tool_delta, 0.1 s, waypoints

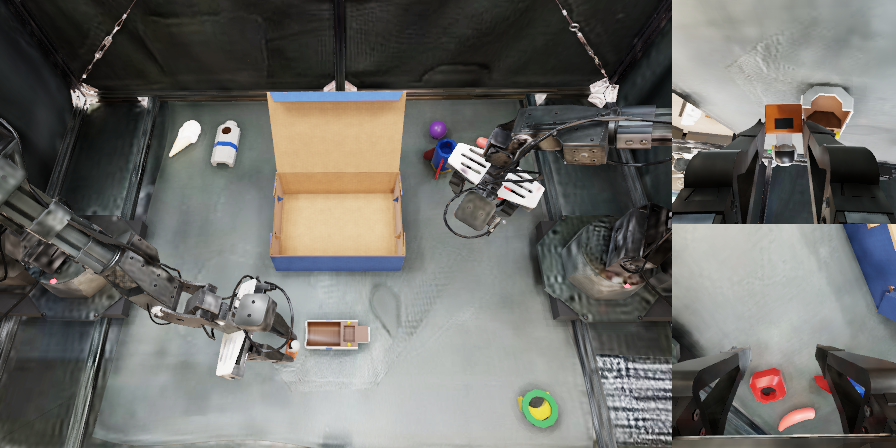R 233 717 389, -6 100 3, -83 -7 56, 56. L -93 770 144, 74 64 -20, 15 13 98, 27. Camera 828, -2 90 43, 100 2 0

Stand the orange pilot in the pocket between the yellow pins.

R480498503500500521499 L465523533489481502485
